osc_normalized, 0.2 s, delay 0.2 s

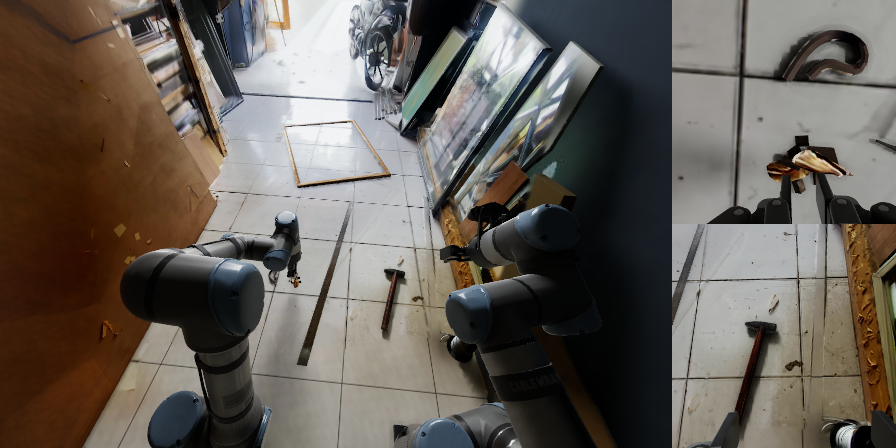R 377 -359 424, 46 0 -89, -1 -100 -1, 88. L 529 150 56, 0 0 -100, 99 10 0, 20. Camera -80 -44 986, 70 4 -71, 9 -100 3

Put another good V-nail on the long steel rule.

[0.000, 0.000, 0.000, 0.000, 0.000, 0.000, -1.00, -0.005, 0.069, -0.059, 0.000, 0.000, 0.000, 0.54]
